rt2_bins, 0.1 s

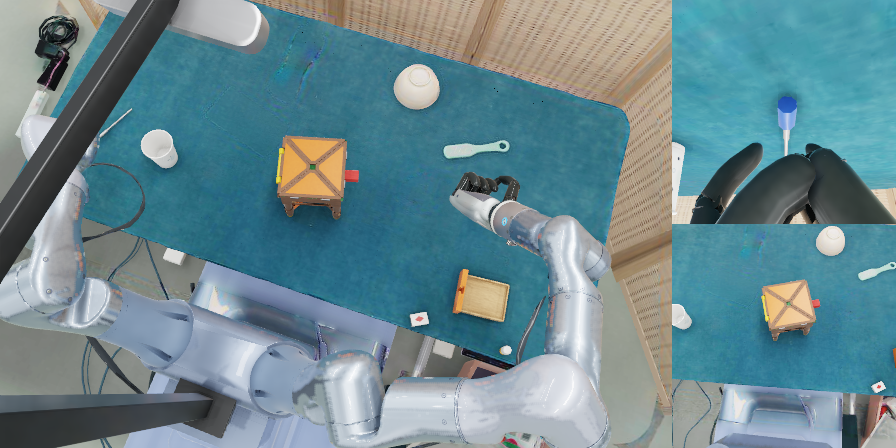R 447 -347 350, 82 -42 -38, -16 48 -86, 0, tips -15 94 102, -39 100 139, -39 76 93, -50 75 74, -64 75 60. L 330 583 47, 58 -24 -78, 36 93 -2, 31, tips 11 94 122, 34 116 149, 30 72 85, 43 78 70, 57 75 56. Camera 7 -193 1224, 28 10 -95, 34 -94 0

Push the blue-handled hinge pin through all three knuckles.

0 128 128 128 128 128 128 255 128 128 128 128 128 128 128 128 128 128 128 128 128 128 128 128 128 126 130 129 128 167 128 128 128 128 128 128 128 128 128 128 128 128 128 128 128
